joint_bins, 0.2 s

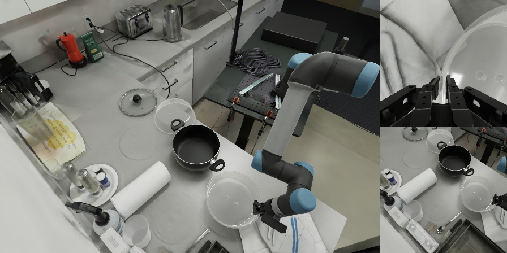R joints -161 -36 80 -135 -108 -1, 669 289 50, 10 -29 -95, 33 -89 31, 9. Camera 1086 293 1048, -43 -44 -79, -72 69 0

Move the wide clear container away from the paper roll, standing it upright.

128 128 128 128 128 128 0
